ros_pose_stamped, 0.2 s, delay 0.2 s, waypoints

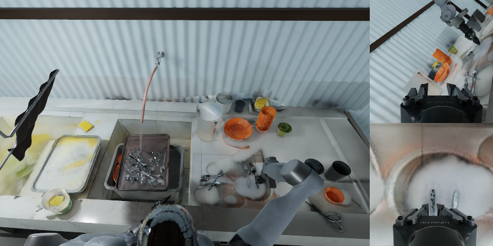R 460 -513 34, 13 0 -99, 6 100 1, 16. L 302 48 206, 71 -70 -1, -42 -41 -80, 41. Camera -76 -44 1296, 65 1 -76, -1 -100 -2
right_pose: {position: {x: 0.4595, y: -0.5130, z: 0.0344}, orientation: {x: 0.030, y: 0.997, z: 0.002, w: 0.067}}
right_gripper: {position: 0.0163}
left_pose: {position: {x: 0.3024, y: 0.0481, z: 0.2059}, orientation: {x: -0.466, y: 0.538, z: -0.700, w: 0.055}}
left_gripper: {position: 0.0411}

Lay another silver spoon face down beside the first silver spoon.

right_pose: {position: {x: 0.4642, y: -0.4899, z: 0.0644}, orientation: {x: 0.074, y: 0.995, z: -0.001, w: 0.066}}
right_gripper: {position: 0.0167}
left_pose: {position: {x: 0.3016, y: 0.0484, z: 0.2078}, orientation: {x: -0.538, y: 0.462, z: -0.703, w: -0.051}}
left_gripper: {position: 0.0418}
